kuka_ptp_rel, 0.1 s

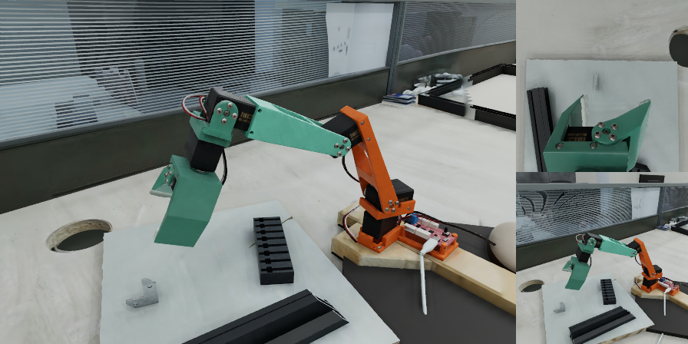R joints -32 21 -49 89 -79, 208 125 100, 34 19 -92, 56 -83 4, 54. Camera 53 400 298, 21 -88 -42, -97 -23 -1

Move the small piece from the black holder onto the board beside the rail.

PTP_REL {A1 0.06, A2 0.54, A3 -1.05, A4 0.47, A5 0.05}
GRIP(55.2)
